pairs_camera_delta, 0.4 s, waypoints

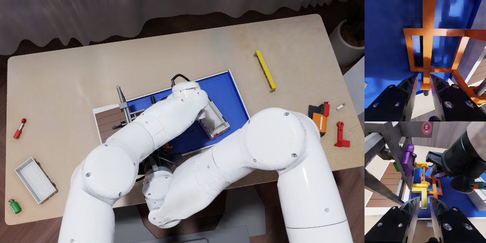R -84 84 928, -20 -42 89, 95 -29 8, 20. L -81 -33 1033, -39 7 92, -90 18 -39, 22. Camera 999, 0 -32 -95

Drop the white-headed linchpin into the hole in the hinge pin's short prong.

R: position x=+10 y=+25 z=-17 rotation rx=-0.3 ry=+0.0 rz=-0.3 grip=-1 | L: position x=+12 y=-3 z=-30 rotation rx=+0.1 ry=-0.3 rz=-0.1 grip=-1
